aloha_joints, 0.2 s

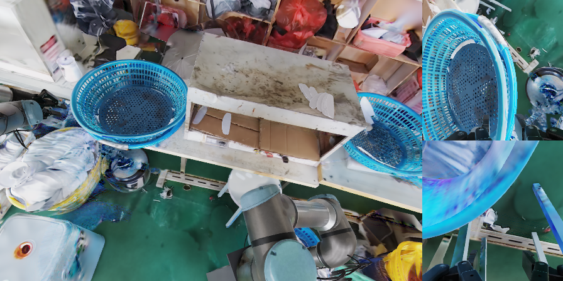R joints -9 33 83 -210 -58 -83, 223 -643 316, 51 -14 -85, 26 97 0, 62. L joints 87 -38 79 -148 -128 -27, 786 234 958, 20 -63 -75, -23 72 -66, 36. Camera 62 -60 1703, 48 -29 -83, -33 -93 13
[1.520, -0.670, 1.381, -2.589, -2.237, -0.468, 0.41, -0.151, 0.578, 1.447, -3.671, -1.011, -1.441, 0.71]

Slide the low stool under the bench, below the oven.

[1.520, -0.670, 1.381, -2.589, -2.237, -0.468, 0.42, -0.141, 0.598, 1.455, -3.658, -1.014, -1.481, 0.71]
